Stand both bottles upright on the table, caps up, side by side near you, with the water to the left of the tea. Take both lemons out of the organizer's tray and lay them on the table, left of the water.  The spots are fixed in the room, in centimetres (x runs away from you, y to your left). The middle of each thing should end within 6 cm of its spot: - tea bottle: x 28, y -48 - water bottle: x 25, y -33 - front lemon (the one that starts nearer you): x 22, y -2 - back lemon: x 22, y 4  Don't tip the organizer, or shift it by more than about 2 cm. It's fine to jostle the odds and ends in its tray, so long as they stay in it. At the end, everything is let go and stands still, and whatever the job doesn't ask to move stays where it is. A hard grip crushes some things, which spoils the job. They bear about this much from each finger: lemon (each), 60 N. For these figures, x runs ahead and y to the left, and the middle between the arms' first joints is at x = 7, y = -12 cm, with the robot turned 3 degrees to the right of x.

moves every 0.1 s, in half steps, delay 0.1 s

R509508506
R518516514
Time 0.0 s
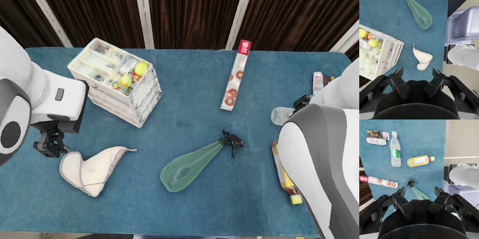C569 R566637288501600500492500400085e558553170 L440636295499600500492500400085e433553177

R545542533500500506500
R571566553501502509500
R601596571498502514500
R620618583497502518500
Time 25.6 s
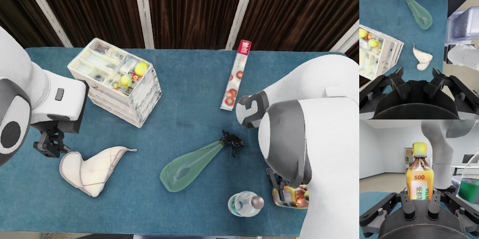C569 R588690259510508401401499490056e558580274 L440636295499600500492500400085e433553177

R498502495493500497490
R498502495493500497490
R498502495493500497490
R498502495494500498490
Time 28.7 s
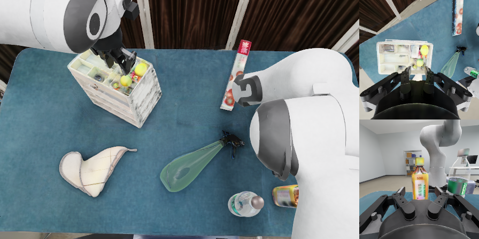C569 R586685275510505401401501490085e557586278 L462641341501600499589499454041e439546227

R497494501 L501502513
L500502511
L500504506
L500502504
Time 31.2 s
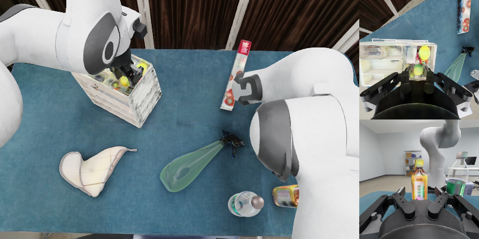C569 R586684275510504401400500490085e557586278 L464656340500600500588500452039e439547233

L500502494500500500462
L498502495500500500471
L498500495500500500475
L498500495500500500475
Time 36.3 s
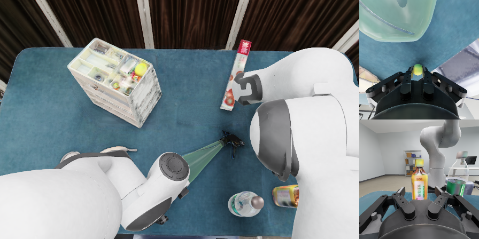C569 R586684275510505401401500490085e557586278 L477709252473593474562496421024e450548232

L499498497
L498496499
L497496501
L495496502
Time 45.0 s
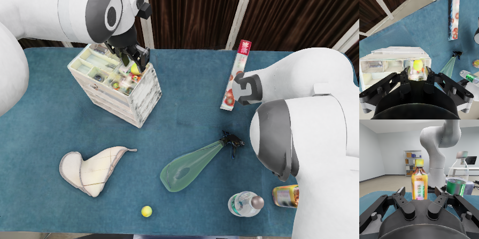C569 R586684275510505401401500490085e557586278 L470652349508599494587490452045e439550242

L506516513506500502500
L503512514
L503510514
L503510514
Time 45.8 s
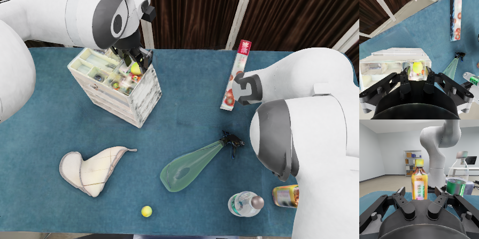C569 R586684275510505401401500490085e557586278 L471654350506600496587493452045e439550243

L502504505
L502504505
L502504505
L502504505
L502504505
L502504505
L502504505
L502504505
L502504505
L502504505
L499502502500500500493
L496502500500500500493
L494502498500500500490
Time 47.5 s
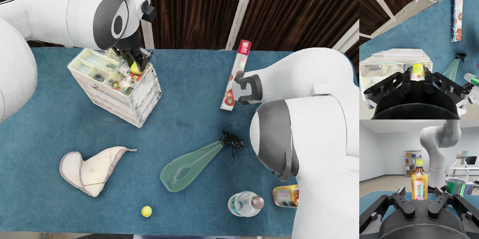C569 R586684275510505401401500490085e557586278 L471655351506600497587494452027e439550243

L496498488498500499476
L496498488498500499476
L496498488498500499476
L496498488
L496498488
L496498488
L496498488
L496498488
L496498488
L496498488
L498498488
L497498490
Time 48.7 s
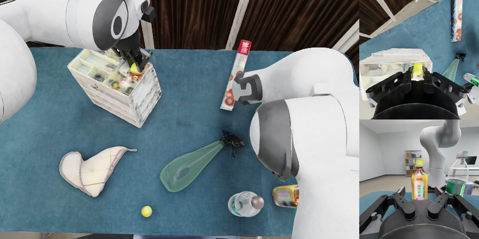C569 R586684275510505401401500490085e557586278 L471655350506600497588493452024e439550243

L498498495
hold
hold
hold
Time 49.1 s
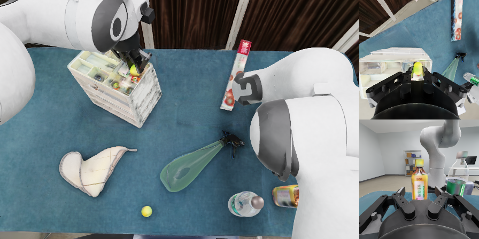C569 R586684275510505401401500490085e557586278 L470655349506600497588493453024e439550242

hold
L497490497
L496482494
L496450494
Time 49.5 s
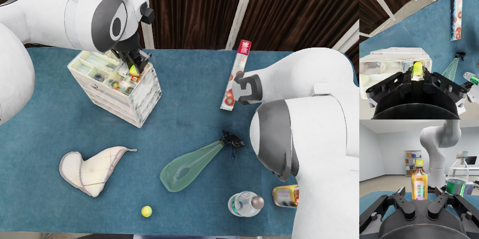C569 R586684275510505401401500490085e557586278 L470655348506600496587493452024e439549241

L496418498
L495390474
L494372452504498500490
L490402407502494505490
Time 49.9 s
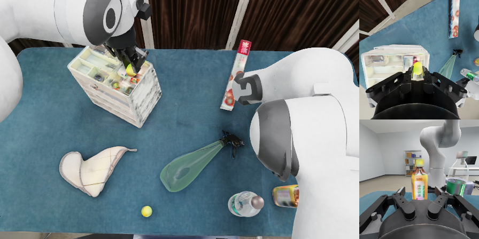C569 R586684275510505401401500490085e557586278 L469647345506600494588492452024e439548236

L485440371500490511490
L481496345498482516490
L483534335496476520490
L487560335494472526490
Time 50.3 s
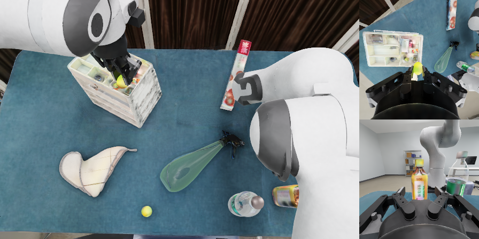C569 R586684275510505401401500490085e557586278 L465640324501599490590495457024e440545218

L487572339493470527490
L486580348492470529490
L481584354492470531490
L480590362492468531490
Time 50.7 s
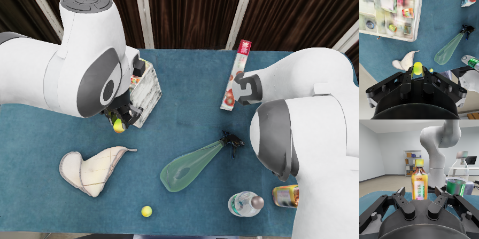C569 R586684275510505401401500490085e557586278 L463653299491597479595503470024e441545205

L482594368490468530490
L486600376491470529490
L490606381489470526490
L494614392492472525490
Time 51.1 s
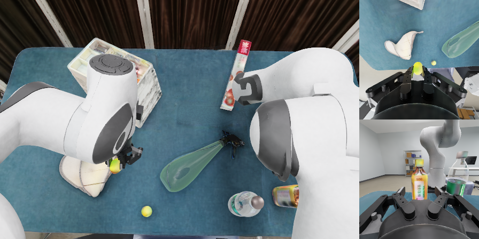C569 R586684275510505401401500490085e557586278 L459669276481592466598514483024e443546201

L496622399494474521490
L501634412493478517490
L506642421492482514490
L515632448496486509490
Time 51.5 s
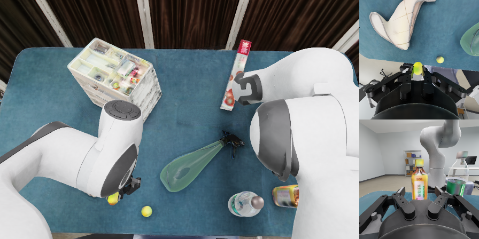C569 R586684275510505401401500490085e557586278 L456685260476588459597522492024e444545205

L521620470498490506490
L523594496
L523576513
L525556523
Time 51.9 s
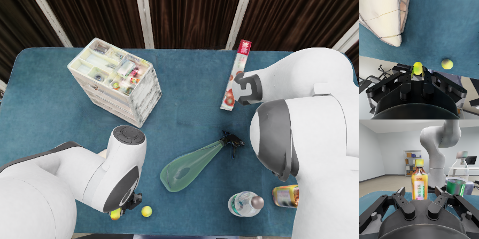C569 R586684275510505401401500490085e557586278 L454702251475585454597526495024e445546223

L525544528
L526530532505498498490
L526520532507500499490
L523514533507500499490
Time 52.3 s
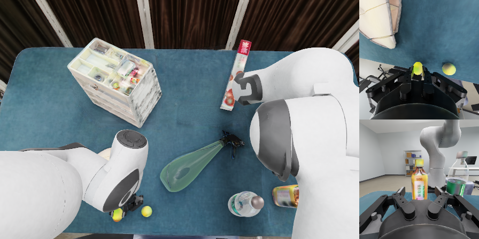C569 R586684275510505401401500490085e557586278 L455706250475585454597525495024e444547231

L521510532507498499490
L521510532507498499490
L521510532507498499490
L517508526
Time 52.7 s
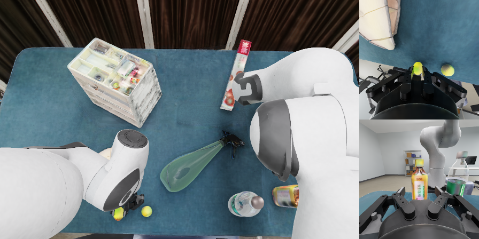C569 R586684275510505401401500490085e557586278 L456706253476586455597525496024e444547233

L513508516
L508506507
hold
hold
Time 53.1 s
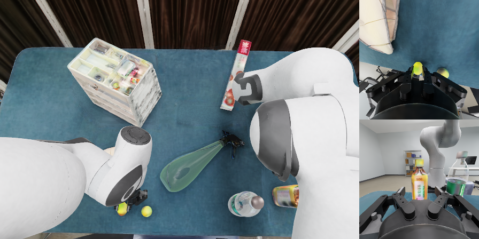C569 R586684275510505401401500490085e557586278 L458707255477587456597525497024e444548236

hold
L498496499
L498496499
L498496499
L498496499
L498496499
L498496499
L498496499
L498496499502502501521
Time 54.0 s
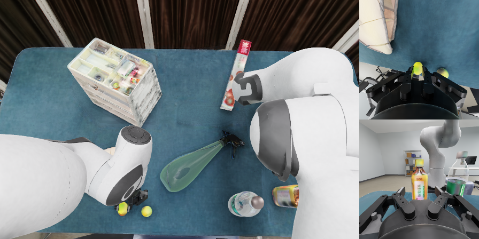C569 R586684275510505401401500490085e557586278 L458708255477586456597525497024e444548236

L498496499502502501521
L496496498502502501521
L497496497499500502513
L498484499499500502505
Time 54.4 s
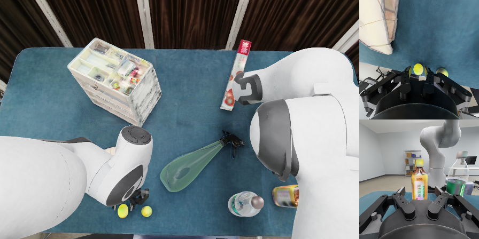C569 R586684275510505401401500490085e557586278 L458707255476587457597525497045e444548235

L502474505
L509446515
L516420524
L519418527
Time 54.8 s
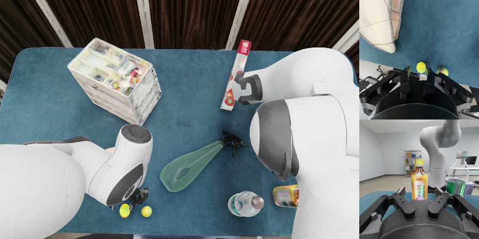C569 R586684275510505401401500490085e557586278 L458704256475586456596526498045e444547231

L520426525
L516450513
L514472503
L512488496495502496500
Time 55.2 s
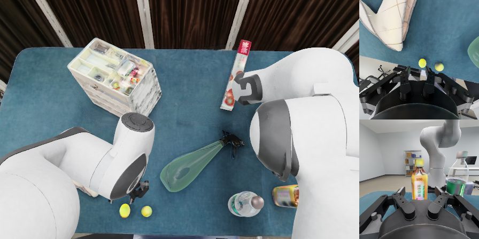C569 R586684275510505401401500490085e557586278 L459694260474587458596528498045e445545219

L511496494493502495500
L511498494493502495500
L511498494493502495500
L512498496495500496500
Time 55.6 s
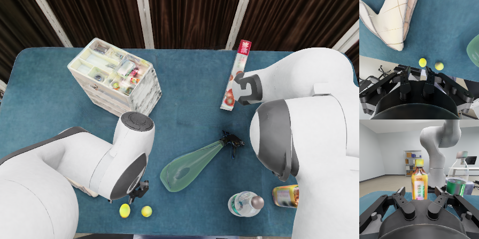C569 R586684275510505401401500490085e557586278 L459694259475587457596527497045e445545218

L509498499
L508498501
L504500502
hold
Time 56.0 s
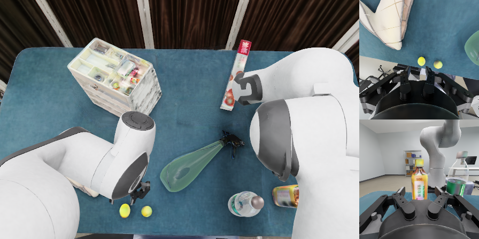C569 R586684275510505401401500490085e557586278 L460693259475587457597526497045e445545218

hold
hold
hold
hold
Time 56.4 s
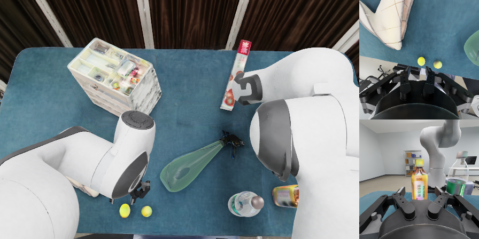C569 R586684275510505401401500490085e557586278 L460693259476587456597526497045e445545218

hold
hold
hold
hold
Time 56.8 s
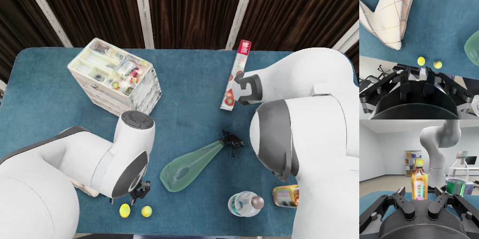C569 R586684275510505401401500490085e557586278 L460693259476586456597525497045e445545219

hold
hold
hold
hold
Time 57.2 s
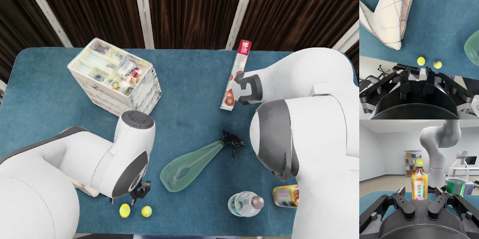C569 R586684275510505401401500490085e557586278 L460693259476586456597525497045e445545219

hold
hold
hold
hold
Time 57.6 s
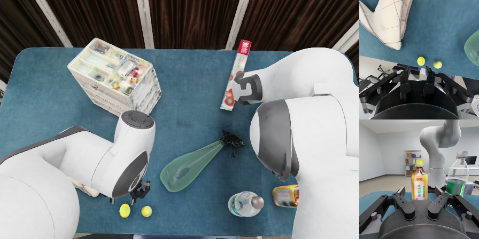C569 R586684275510505401401500490085e557586278 L460693259476586456597525497045e445545219

hold
hold
hold
hold
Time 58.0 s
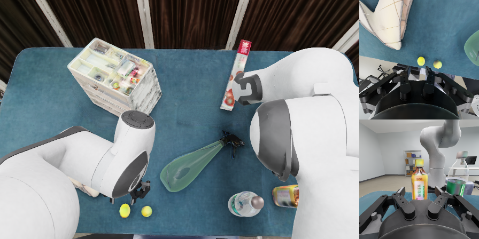C569 R586684275510505401401500490085e557586278 L460693259476586456597525497045e445545219

done
